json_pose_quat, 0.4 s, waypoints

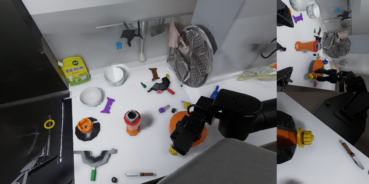R 279 -134 97, -8 12 -99, 79 61 1, 30. L 281 280 224, 48 -84 -27, -87 -49 -1, 92. Camera 143 81 766, 54 -15 -83, -26 -97 0
{"right": {"position": [0.279, -0.134, 0.097], "rotation": [0.065, -0.438, -0.896, -0.038], "gripper": 0.030}, "left": {"position": [0.281, 0.280, 0.224], "rotation": [0.301, 0.685, -0.405, 0.525], "gripper": 0.092}}

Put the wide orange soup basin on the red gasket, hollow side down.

{"right": {"position": [0.299, -0.102, 0.194], "rotation": [0.049, -0.231, -0.971, -0.027], "gripper": 0.000}}
